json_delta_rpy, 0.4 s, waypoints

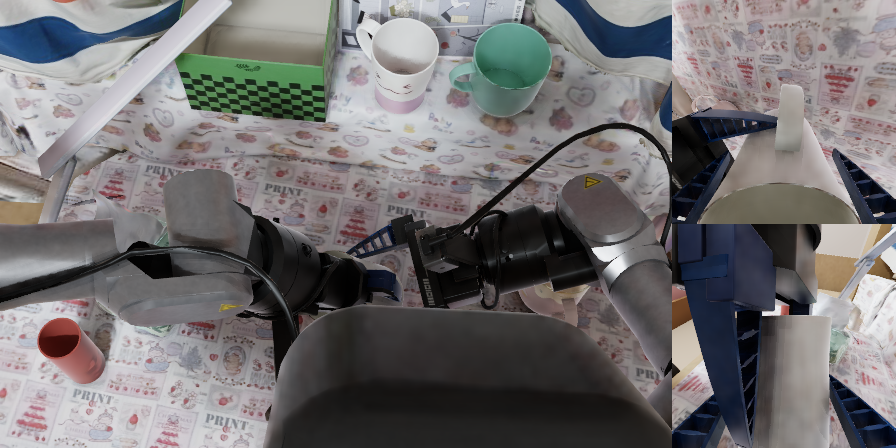R 363 10 140, -22 93 -28, 96 26 11, 78. L 362 9 144, 16 -48 -86, 17 87 -46, 100. Camera 24 14 1040, 43 2 -90, 5 -100 0

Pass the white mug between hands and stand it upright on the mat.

{"right": {"position": {"x": 0.1, "y": -0.2, "z": 0.0}, "grip": 0.37}, "left": {"position": {"x": 0.5, "y": -0.6, "z": 0.4}, "rotation": {"roll": 0.0, "pitch": -0.1, "yaw": -0.1}, "grip": 0.59}}
